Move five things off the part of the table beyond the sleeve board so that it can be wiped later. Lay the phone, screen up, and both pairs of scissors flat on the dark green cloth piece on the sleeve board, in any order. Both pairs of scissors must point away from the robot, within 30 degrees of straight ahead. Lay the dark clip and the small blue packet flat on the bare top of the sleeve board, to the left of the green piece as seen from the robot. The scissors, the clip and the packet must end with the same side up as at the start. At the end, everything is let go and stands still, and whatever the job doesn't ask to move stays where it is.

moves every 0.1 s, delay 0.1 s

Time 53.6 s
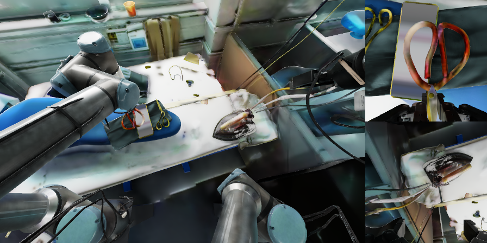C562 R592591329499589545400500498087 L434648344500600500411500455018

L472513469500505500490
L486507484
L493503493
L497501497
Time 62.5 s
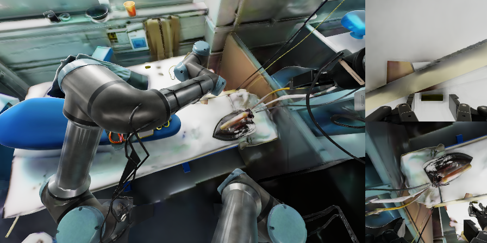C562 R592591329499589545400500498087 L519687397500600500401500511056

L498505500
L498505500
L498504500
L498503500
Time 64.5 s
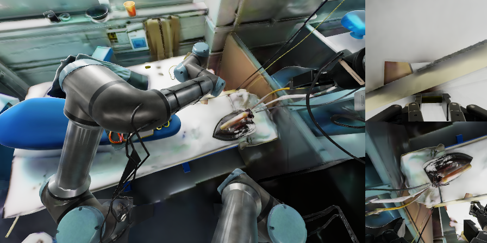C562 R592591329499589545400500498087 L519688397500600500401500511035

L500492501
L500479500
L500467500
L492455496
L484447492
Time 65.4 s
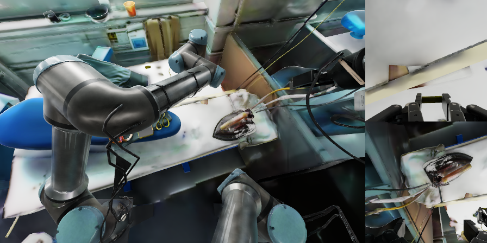C562 R592591329499589545400500498087 L513670394500600500401500511035

L438440470
L452454476
L451455476
L456460478
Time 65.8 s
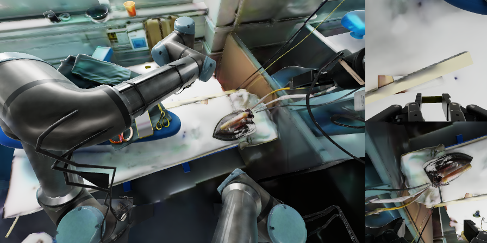C562 R592591329499589545400500498087 L499657387500600500401500511035

L457461479
L464467482
L470473485
L480482490
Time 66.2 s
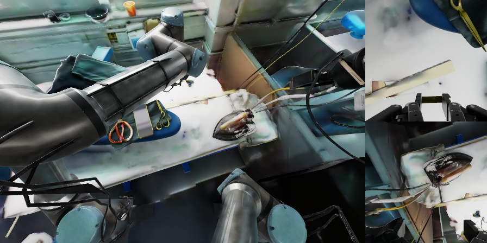C562 R592591329499589545400500498087 L490647382500600500401500511035

L488490493
L493495496
L496498498
L498500499
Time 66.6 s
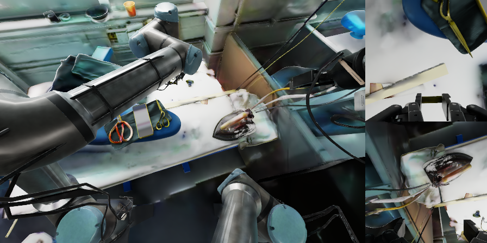C562 R592591329499589545400500498087 L486644381500600500401500511035

L499500499
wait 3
L487500499
L453500495
L405500486
L355502471501501500490
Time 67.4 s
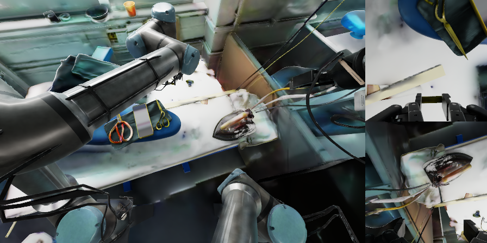C562 R592591329499589545400500498087 L481644380500600500401500511035

L373502472
L347507452
L386506460
L365511438
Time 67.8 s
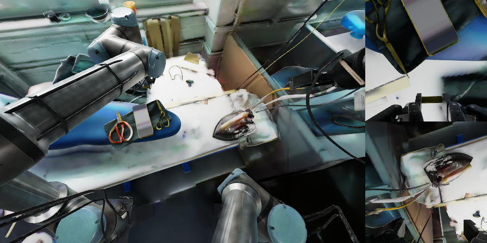C562 R592591329499589545400500498087 L449644372500600500401500512035

L399509450
L382515428
L413513443
L405517427
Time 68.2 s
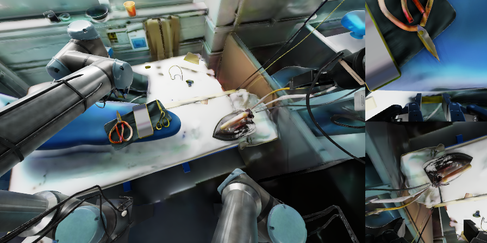C562 R592591329499589545400500498087 L421647358500600500401500512035

L411519422500501500490
L424518429
L446514447
L468509467
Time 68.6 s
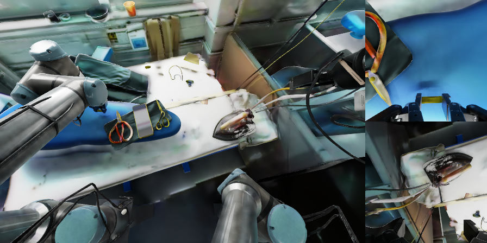C562 R592591329499589545400500498087 L400651341500600500401500512035

L484505483
L492502492
L497501498
hold
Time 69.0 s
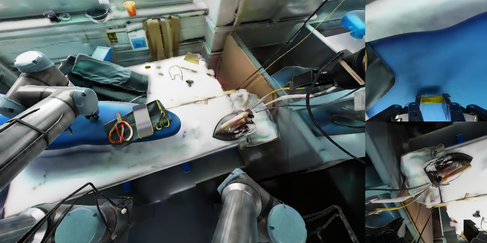C562 R592591329499589545400500498087 L394652334500600500401500513035

L502499503
L503499504
L503499503
L503499503
L502499502
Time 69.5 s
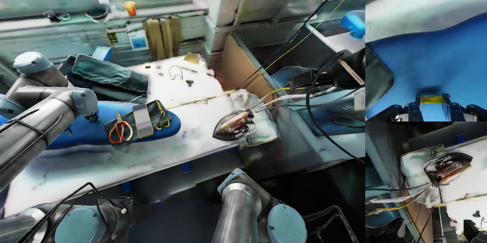C562 R592591329499589545400500498087 L394652334500600500401500513035

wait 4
L499501499
L499502499
L499503499
L499504499
L500505500
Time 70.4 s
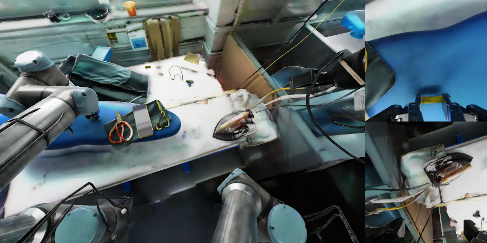C562 R592591329499589545400500498087 L394652334500600500401500513035

L500505500
L500504500
L500504500
L500504500
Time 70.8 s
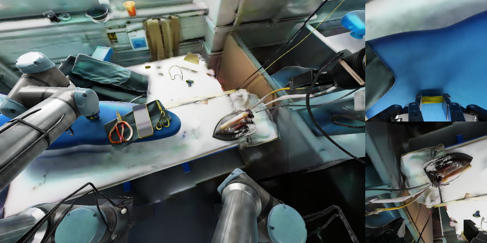C562 R592591329499589545400500498087 L394653334500600500401500513035

L500504500
L500504500
L500504500
L500504500
